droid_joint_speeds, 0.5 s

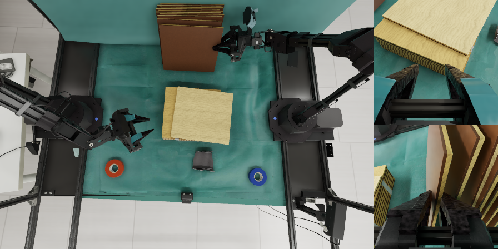R joints -61 12 36 -78 -56 57, 280 -115 134, 2 95 -31, 97 -10 -23, 7. L joints -36 -12 58 -92 -49 54, -48 144 127, 34 -79 -50, -92 -39 -2, 37. Camera -162 16 794, 17 -2 -98, 0 -100 2

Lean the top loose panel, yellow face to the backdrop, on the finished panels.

[0.00, -0.01, 0.01, 0.05, 0.02, -0.18, 1.00, 0.00, 0.00, 0.00, 0.00, 0.00, 0.00, 0.39]
